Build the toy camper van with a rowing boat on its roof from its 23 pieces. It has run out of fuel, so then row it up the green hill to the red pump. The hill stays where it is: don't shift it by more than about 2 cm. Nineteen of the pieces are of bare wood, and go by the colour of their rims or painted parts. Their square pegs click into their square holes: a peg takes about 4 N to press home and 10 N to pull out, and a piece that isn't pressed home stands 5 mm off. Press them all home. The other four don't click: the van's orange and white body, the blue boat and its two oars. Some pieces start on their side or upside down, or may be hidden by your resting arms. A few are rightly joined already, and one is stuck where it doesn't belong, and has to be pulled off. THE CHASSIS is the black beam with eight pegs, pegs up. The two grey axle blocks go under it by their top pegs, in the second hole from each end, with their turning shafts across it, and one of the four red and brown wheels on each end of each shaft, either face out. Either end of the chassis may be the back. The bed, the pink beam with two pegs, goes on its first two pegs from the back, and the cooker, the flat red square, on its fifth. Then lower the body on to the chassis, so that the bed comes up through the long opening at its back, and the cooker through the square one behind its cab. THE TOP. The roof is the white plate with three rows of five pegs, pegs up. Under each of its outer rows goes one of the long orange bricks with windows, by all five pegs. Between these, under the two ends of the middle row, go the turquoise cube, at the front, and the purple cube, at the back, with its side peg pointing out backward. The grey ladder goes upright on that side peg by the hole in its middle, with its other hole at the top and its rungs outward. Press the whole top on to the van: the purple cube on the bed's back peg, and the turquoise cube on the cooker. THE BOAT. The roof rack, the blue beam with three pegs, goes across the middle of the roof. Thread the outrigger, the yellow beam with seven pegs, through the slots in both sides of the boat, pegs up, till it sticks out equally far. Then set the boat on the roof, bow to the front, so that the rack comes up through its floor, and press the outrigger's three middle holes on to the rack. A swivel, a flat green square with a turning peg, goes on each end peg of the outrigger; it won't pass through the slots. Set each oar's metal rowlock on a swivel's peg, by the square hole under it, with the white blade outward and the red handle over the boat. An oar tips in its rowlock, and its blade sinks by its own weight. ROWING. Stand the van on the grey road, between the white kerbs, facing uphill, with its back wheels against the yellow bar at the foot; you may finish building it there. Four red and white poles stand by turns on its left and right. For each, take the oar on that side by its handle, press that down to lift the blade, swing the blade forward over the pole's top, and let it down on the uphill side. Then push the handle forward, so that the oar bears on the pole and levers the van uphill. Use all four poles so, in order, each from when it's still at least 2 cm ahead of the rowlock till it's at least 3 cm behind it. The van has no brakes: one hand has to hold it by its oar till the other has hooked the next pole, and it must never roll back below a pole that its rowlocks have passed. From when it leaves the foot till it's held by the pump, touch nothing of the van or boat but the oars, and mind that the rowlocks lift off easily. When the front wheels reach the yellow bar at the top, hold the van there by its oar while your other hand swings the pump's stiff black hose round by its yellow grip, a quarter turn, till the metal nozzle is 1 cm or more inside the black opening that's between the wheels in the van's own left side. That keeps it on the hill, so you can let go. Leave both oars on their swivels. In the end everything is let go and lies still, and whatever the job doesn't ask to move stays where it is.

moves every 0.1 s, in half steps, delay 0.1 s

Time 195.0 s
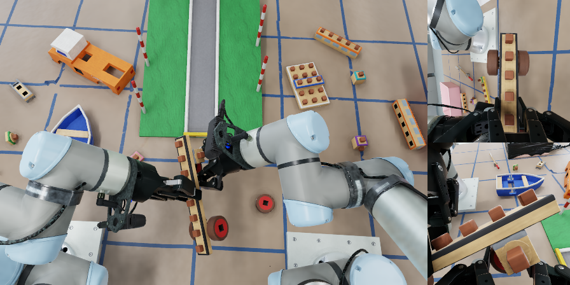C568 R485684308430571502511508599052 L490672287571571497429571503032

R504494502
R501496502
R501496502
R501496502
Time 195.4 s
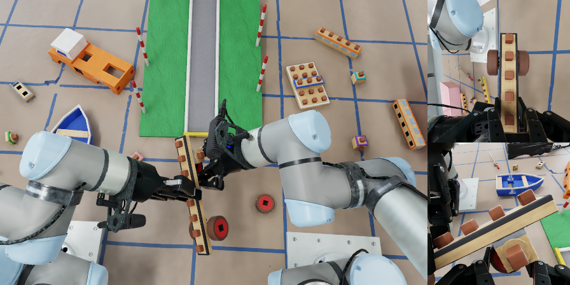C568 R486683308430571502511508599052 L490672287571571497429571503032

R499496503
R499496503
R499496503
R499496503
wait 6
R500502500
R498504501
R496504501
R496506501
R494508499
R496508498
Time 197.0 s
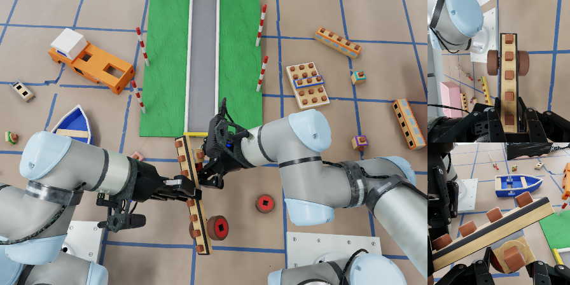C568 R485683308430571503511507599052 L490672287571571497429571503032

R495508496
R495510496
R495510496
R495512496
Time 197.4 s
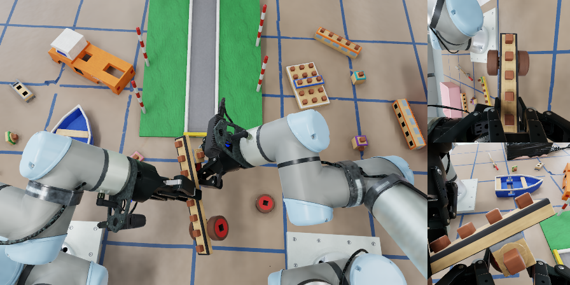C568 R485683308430571503511507599052 L490672287571571497429571503032

R495510496
R498510497
R498508497
R499506496
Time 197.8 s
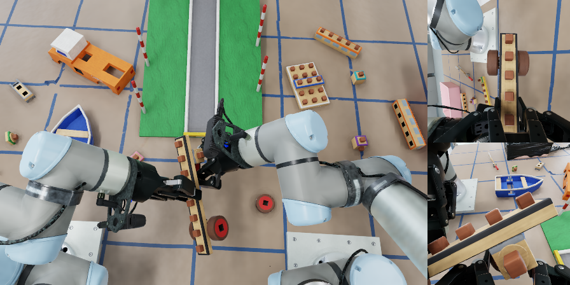C568 R484684308430571503511507599052 L490672287571571497429571503032

R499506496
R499506496
R499506496
R501506497
R501506497
R501506497
R501504497
R501504497
R501504497
R501504497
R501506494
R501506494499502498490
R502506492
R504502495
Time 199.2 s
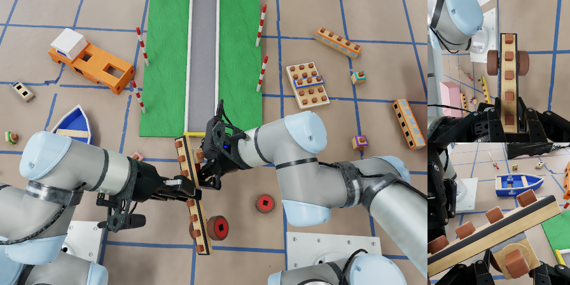C568 R484685308430571503511508599052 L490672287571571497429571503032

R505498497
R506496498
R506494498
R507492500
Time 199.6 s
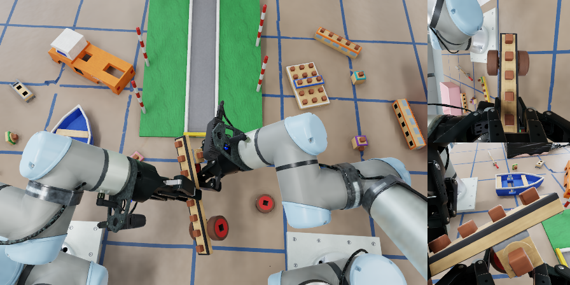C568 R485685307430572503512508599052 L490672287571571497429571503032

R509492499
R507492500
R506494501
R503494501
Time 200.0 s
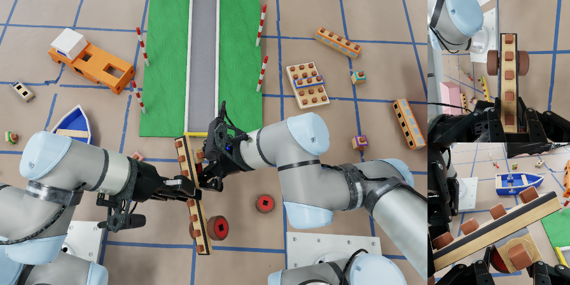C568 R486684307430572503512508599052 L490672287571571497429571503032

R501496502
R499496503
R499496503
R499496503
R499496503
R499496503
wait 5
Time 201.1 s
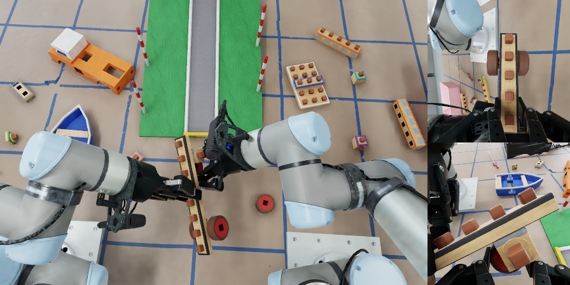C568 R486684307430572503512508599052 L490672287571571497429571503032

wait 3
R499502498
R497504499
R497506499
R494508499
R494508499
R496508498
R496508498
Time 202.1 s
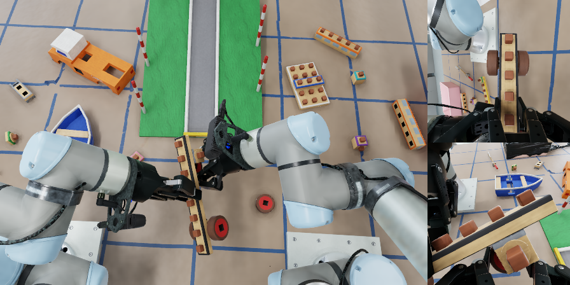C568 R485684308430571503512507599052 L490672287571571497429571503032

R495510496
R495510496
R493510497
R495510496
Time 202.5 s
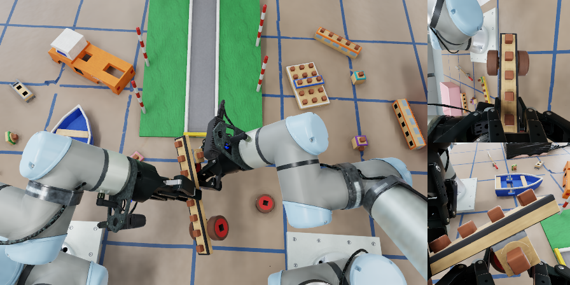C568 R485684308430571503512507599052 L490672287571571497429571503032

R496508498
R498506497
R499506498
R501504497
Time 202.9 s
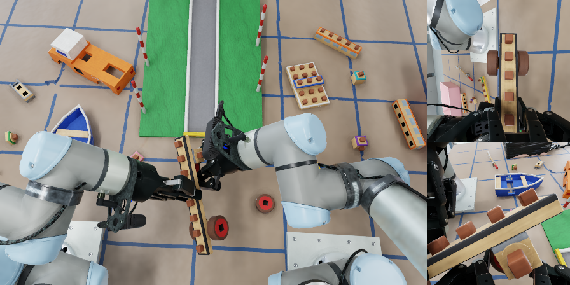C568 R484685308430571503512507599052 L490672287571571497429571503032

R501504497
R501504497
R501504497
R501504497
R501504497
R501504497
R501504497
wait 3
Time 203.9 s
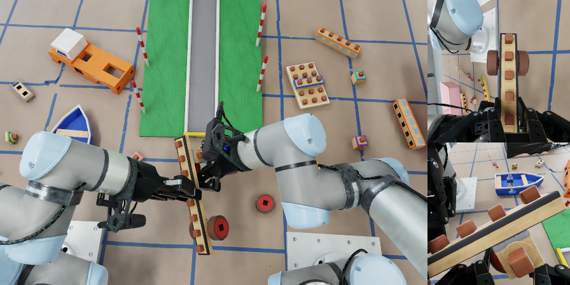C568 R484686307430572503512508599052 L490672287571571497429571503032

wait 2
R499494503
R499492506
R502490506
R503488505
R505486504
R508486504
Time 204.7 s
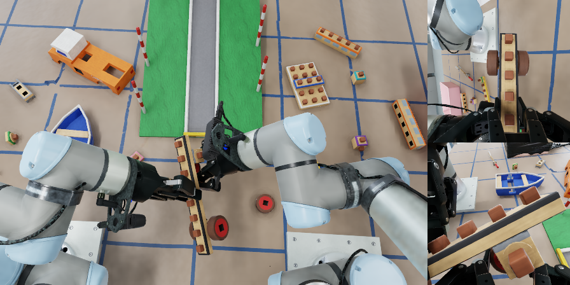C568 R484685307430572503512508599052 L490672287571571497429571503032

R508486504
R509486503
R507490503
R504492502
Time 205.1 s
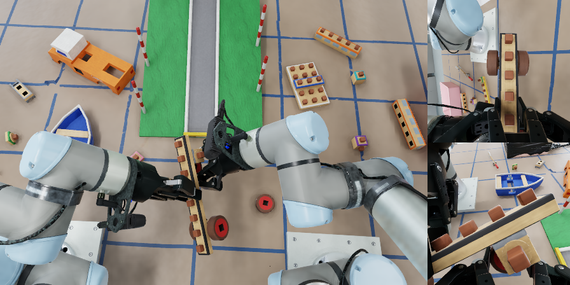C568 R485684308430572503512508599052 L490672287571571497429571503032

R502494503
R501494502
R499496503
R499496503
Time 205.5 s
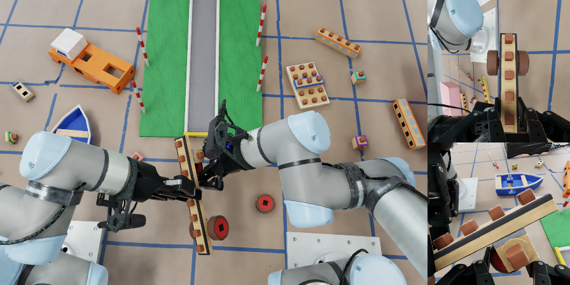C568 R486684308430572503512508599052 L490672287571571497429571503032

R499496503
R499496503
R499496503
R499496503
R499496503
R499496503
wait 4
R500502500
R497504499
R497504499
R496506501
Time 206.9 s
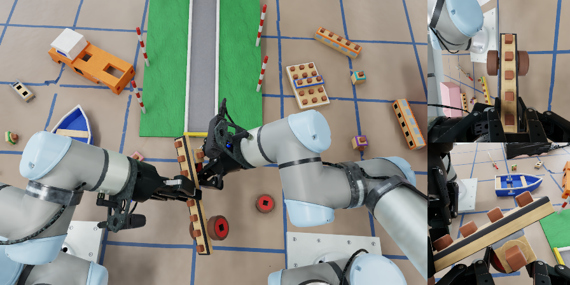C568 R486683308430571503512508599052 L490672287571571497429571503032

R494508499
R496508498
R495510496
R495510496
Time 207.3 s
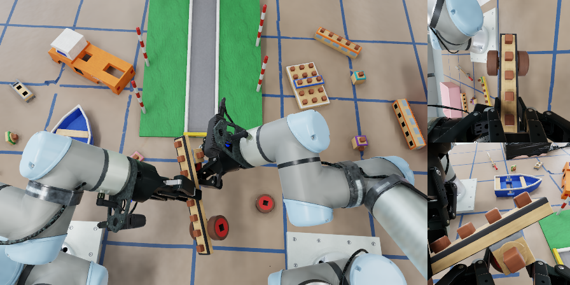C568 R485683308430571503512507599052 L490672287571571497429571503032

R495510496
R495512496
R495510496
R497510495
